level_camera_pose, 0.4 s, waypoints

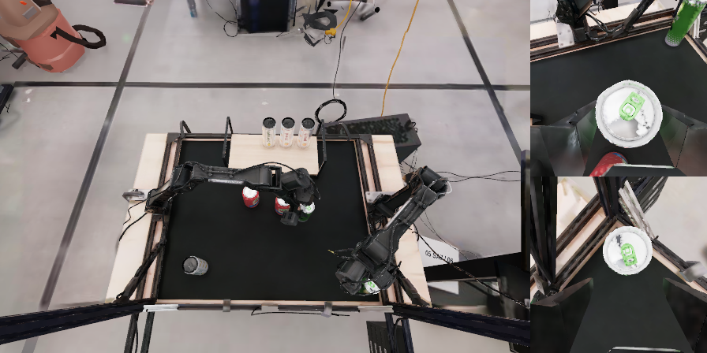R 331 890 26, 27 91 -32, -77 0 -64, 71. L 150 861 252, 66 71 -23, -33 0 -94, 53. Camera 1032, 0 92 40, 100 0 0
R583722257527591468423500436071 L537715313566571477467500406053

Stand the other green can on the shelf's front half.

R589728249527591468423501437072 L537713342570571504507499400039
